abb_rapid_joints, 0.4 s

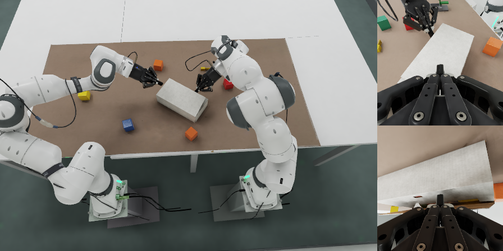R joints -113 -27 120 -117 70 93 41, 460 -89 85, -33 68 -65, -90 -44 0, 0. L joints 64 63 -91 -132 8 140 77, 470 102 158, -16 -82 -54, -98 20 0, 1. Camera -234 -6 1111, 43 -3 -90, -5 -100 1
T_ROB_R: MoveAbsJ [-112.6,-27.0,120.0,-117.2,70.0,92.9,41.0], vmax, fine, tool0;
T_ROB_R: g_MoveTo 0.3;
T_ROB_L: MoveAbsJ [63.9,62.6,-91.4,-131.8,8.5,140.1,77.0], vmax, fine, tool0;
T_ROB_L: g_MoveTo 0.6;

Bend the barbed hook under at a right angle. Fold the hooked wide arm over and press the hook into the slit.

T_ROB_R: MoveAbsJ [-99.3,-12.7,112.0,-123.9,63.8,100.5,49.3], vmax, fine, tool0;
T_ROB_R: g_MoveTo 0.0;
T_ROB_L: g_MoveTo 0.2;
